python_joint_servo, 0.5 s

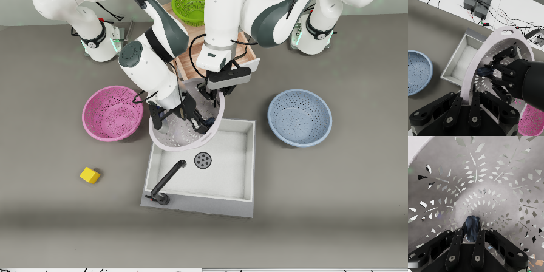R joints 46 21 -6 -102 26 146 89, 536 1 271, 16 45 -88, -88 -33 -34, 33. L joints -49 10 -1 -108 19 132 -81, 466 43 307, 35 -4 -94, 31 -94 16, 16. Camera 843 23 1026, -34 -3 -94, 1 100 -4
right.servo_j([0.806, 0.365, -0.097, -1.777, 0.461, 2.543, 1.561])
right.gripper.move(0.033)
left.servo_j([-0.859, 0.175, -0.014, -1.889, 0.336, 2.305, -1.414])
left.gripper.move(0.016)

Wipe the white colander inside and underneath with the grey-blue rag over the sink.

right.servo_j([0.719, 0.364, -0.098, -1.842, 0.503, 2.550, 1.423])
right.gripper.move(0.000)
left.servo_j([-0.857, 0.176, -0.015, -1.890, 0.336, 2.298, -1.412])
left.gripper.move(0.000)
